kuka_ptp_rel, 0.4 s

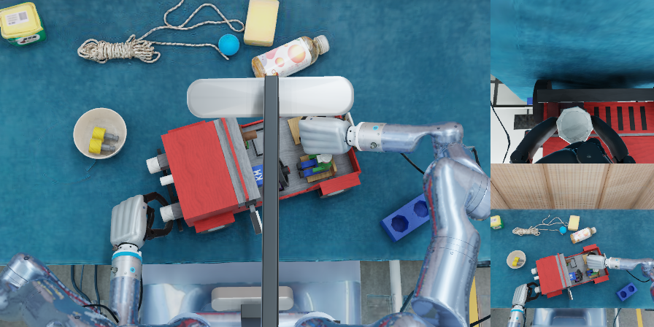R joints 65 -88 -18 -40 -125 65 -9, 449 -148 75, 22 -17 -96, -18 96 -21, 6, tips -26 101 103, -49 107 128, -53 87 95, -55 85 65, -70 83 53. L joints -27 -106 16 -104 49 104 9, 261 179 62, 26 -83 -49, 96 29 1, 31, tips 21 100 116, 45 121 138, 38 76 82, 48 75 63, 62 70 51. Camera 49 14 1346, 25 0 -97, 0 -100 0

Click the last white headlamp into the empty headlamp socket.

R: PTP_REL {A1 -0.10, A2 -0.02, A3 -0.03, A4 0.14, A5 -0.04, A6 0.17, A7 0.03}
R: GRIP(0.0)
L: PTP_REL {A1 0.55, A2 0.33, A3 0.23, A4 0.24, A5 -0.16, A6 0.28, A7 0.12}
L: GRIP(0.0)
